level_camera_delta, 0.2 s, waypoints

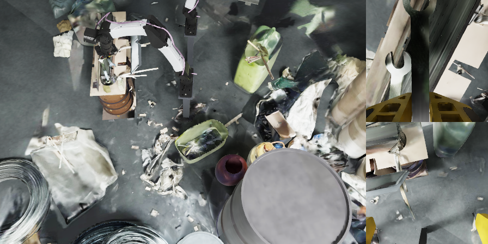R -224 1041 1457, -50 87 3, 9 1 100, 94. L -422 1219 1021, -23 94 25, 86 8 50, 15. Camera 1759, 0 89 45, 100 0 0

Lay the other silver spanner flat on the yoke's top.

R500500500 L486495542505511505485
